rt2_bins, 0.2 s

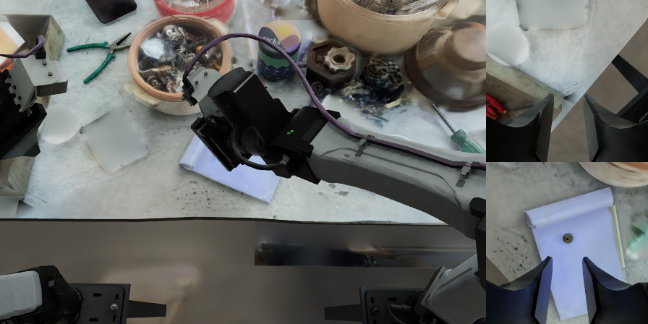R 278 42 91, 43 54 -72, 78 -63 0, 34. L 246 344 166, 20 -32 -93, -84 -55 1, 33. Camera -7 -4 712, 37 1 -93, 1 -100 -1

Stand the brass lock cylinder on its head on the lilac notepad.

0 123 122 138 128 128 128 155 128 128 128 128 128 128 155
